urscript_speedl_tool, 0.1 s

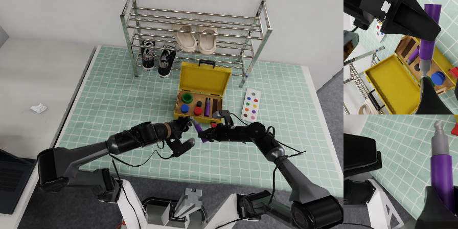R 143 710 322, -72 64 26, 68 60 42, 21. L 70 658 328, 59 66 46, -65 73 -20, 31. Camera 910, 2 87 50, 100 -3 0

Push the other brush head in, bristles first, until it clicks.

speedl(in_tool([0.056, 0.095, 0.030, -0.41, 0.01, 0.11]), a=5) # right
rq_move(255) # right
speedl(in_tool([0.001, -0.002, 0.005, 0.00, 0.00, 0.00]), a=5) # left
rq_move(174) # left
